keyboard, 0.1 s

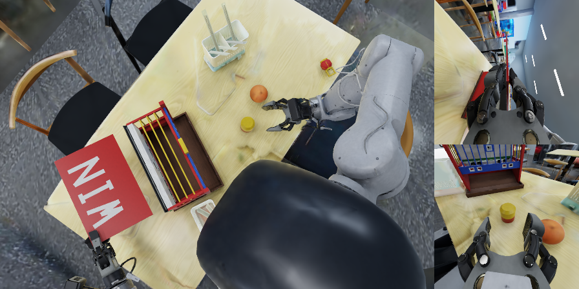R 163 1111 273, -97 16 -17, -18 0 98, 73. L -338 963 -92, -48 2 88, 9 -99 7, 5. Camera 1179, 0 99 16, 100 0 0

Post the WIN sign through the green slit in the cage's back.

R> a1 L> f18 s1 i1 l2 x5
